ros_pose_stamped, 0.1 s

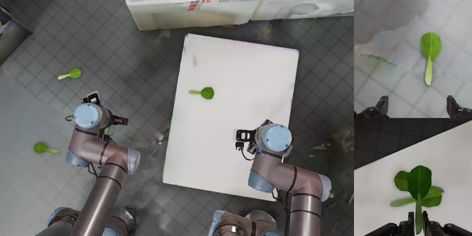R 367 -248 119, 0 0 -100, -85 53 0, 15. L 424 304 66, 0 0 -100, 12 99 0, 88. Camera 381 -3 1340, 4 4 -100, 2 -100 -4
right_pose: {position: {x: 0.3673, y: -0.2477, z: 0.1190}, orientation: {x: 0.483, y: -0.876, z: 0.000, w: 0.002}}
right_gripper: {position: 0.0150}
left_pose: {position: {x: 0.4236, y: 0.3039, z: 0.0660}, orientation: {x: -0.059, y: -0.998, z: -0.002, w: 0.001}}
left_gripper: {position: 0.0876}

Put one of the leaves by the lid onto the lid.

right_pose: {position: {x: 0.3672, y: -0.2477, z: 0.1189}, orientation: {x: 0.482, y: -0.876, z: 0.000, w: 0.002}}
right_gripper: {position: 0.0001}
left_pose: {position: {x: 0.3938, y: 0.3353, z: 0.0559}, orientation: {x: -0.093, y: -0.996, z: -0.002, w: 0.002}}
left_gripper: {position: 0.0874}
